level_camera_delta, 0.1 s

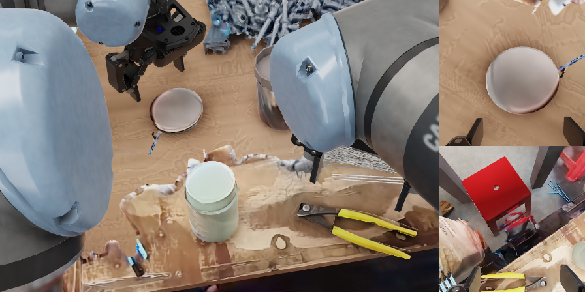R 115 540 319, -12 96 -26, -91 0 41, 88. L -137 701 628, -1 100 0, -74 0 -67, 88. Camera 743, -5 81 58, 100 6 0

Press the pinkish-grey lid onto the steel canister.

R500500500500500500500 L507522493500500500499
